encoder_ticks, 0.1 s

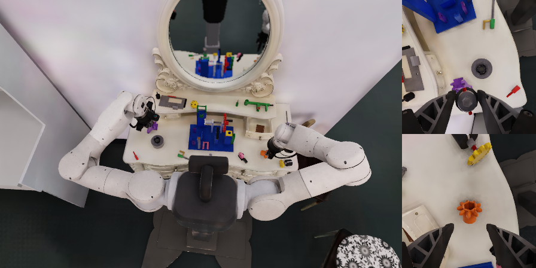R joints 65 -35 -97 -118 -120 -27 -25, 336 -323 93, 15 7 -99, -91 39 -12, 50. L joints -172 12 159 -113 -1 18 -89, 387 290 230, 19 -10 -98, -93 29 -21, 31. Camera -199 12 1242, 47 2 -88, 6 -100 1
2790,1654,950,706,686,1741,1758,50,93,2185,3854,761,2037,2248,1031,31

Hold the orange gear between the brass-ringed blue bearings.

2801,1671,926,699,670,1761,1776,50,93,2185,3854,761,2037,2248,1031,0
